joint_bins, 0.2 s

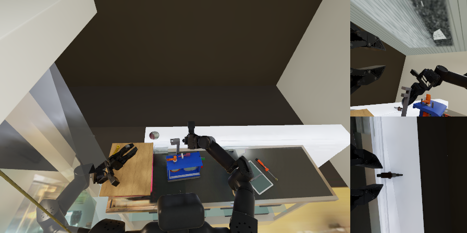R joints -74 -26 66 -71 -114 41 -62, 666 -120 110, 57 -3 -82, -6 -100 -1, 39. L joints -47 73 -63 -83 -21 -50 41, 500 238 287, 56 -77 32, 4 -36 -93, 37. Camera -85 24 1179, 68 -4 -73, -3 -100 2

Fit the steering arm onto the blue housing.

128 128 128 128 128 128 128 98 143 149 119 99 184 147 109 93
